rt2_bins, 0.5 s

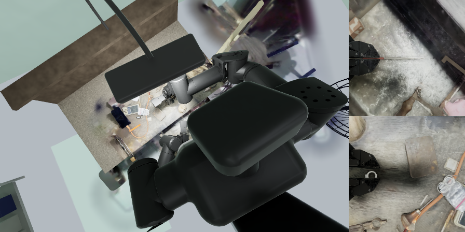R 309 57 16, -3 17 -98, 98 18 0, 20. L 27 79 -88, 3 -1 -100, -48 -88 0, 4. Camera 129 91 854, 7 -4 -100, -44 -90 0

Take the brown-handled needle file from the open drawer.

0 128 112 170 170 138 134 255 140 135 187 112 106 82 255
